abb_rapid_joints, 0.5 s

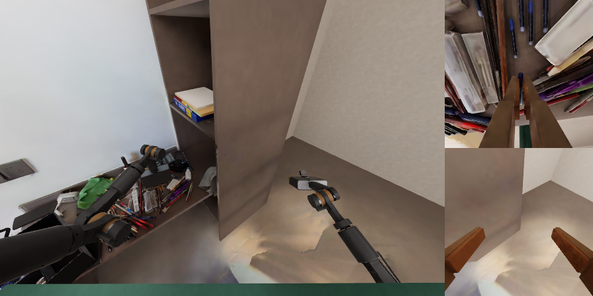R joints 118 -88 73 77 -8 -51 -158, 636 -421 89, 81 0 -59, -1 -100 0, 72. L joints -129 -97 109 -58 -7 97 -46, 597 345 52, 1 0 -100, 44 -90 1, 3. Base. Camera 56 2 747, 80 0 -60, 0 -100 -1
T_ROB_R: MoveAbsJ [117.7,-88.0,72.6,76.6,-7.7,-51.4,-158.3], vmax, fine, tool0;
T_ROB_R: g_MoveTo 71.9;
T_ROB_L: MoveAbsJ [-129.4,-96.8,109.4,-58.3,-7.1,96.8,-46.1], vmax, fine, tool0;
T_ROB_L: g_MoveTo 2.8;
Set_base [0.0,0.0,0.0];

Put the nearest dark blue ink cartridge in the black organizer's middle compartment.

T_ROB_L: MoveAbsJ [-118.6,-91.1,104.7,-91.3,-5.0,117.5,-47.6], vmax, fine, tool0;
T_ROB_L: g_MoveTo 0.0;
Set_base [0.0,0.0,-0.1];
